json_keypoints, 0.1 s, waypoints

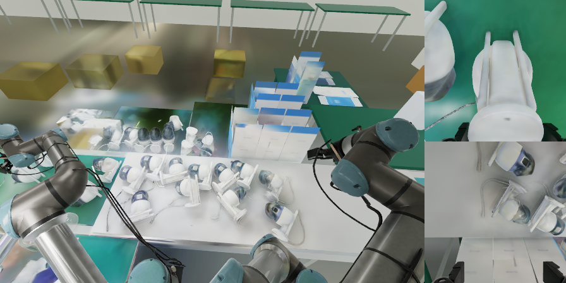R 378 -319 544, 49 2 -87, -1 100 1, 87. L 454 1130 237, 0 50 -86, -100 0 0, 81. Camera -103 70 1098, 69 3 -72, 6 -100 3
{"right": {"points": [319.6, -320.5, 648.6, 378.5, -372.2, 543.0, 377.8, -264.8, 544.6]}, "left": {"points": [453.6, 1070.0, 340.4, 403.6, 1130.2, 236.5, 504.1, 1130.2, 236.7]}}

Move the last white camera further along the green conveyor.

{"right": {"points": [319.6, -320.5, 648.6, 378.5, -372.3, 543.1, 377.8, -264.8, 544.6]}, "left": {"points": [453.6, 1060.9, 361.0, 400.3, 1120.4, 256.5, 507.9, 1120.7, 257.2]}}
